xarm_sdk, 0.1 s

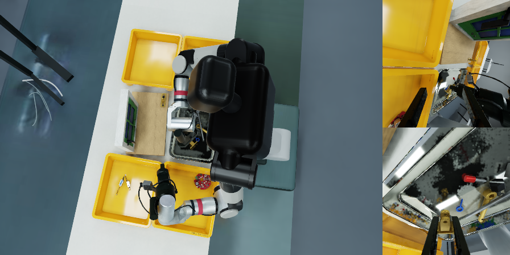R 168 65 56, -18 12 -98, -61 -79 1, 18. L 269 247 144, 23 -67 -71, 24 -67 70, 63. Camera 127 276 1457, 3 -20 -98, -99 -14 0
right.set_servo_cartesian([168.3, 64.8, 56.3, 179.3, 12.6, -37.8])
right.set_gripper_position(243)
left.set_servo_cartesian([269.4, 247.0, 144.5, 135.2, 0.1, 19.3])
left.set_gripper_position(842)

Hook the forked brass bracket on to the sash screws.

right.set_servo_cartesian([192.3, 72.9, 60.4, 180.0, 11.2, -47.1])
right.set_gripper_position(0)
left.set_servo_cartesian([269.3, 247.0, 144.4, 135.2, 0.1, 19.3])
left.set_gripper_position(841)
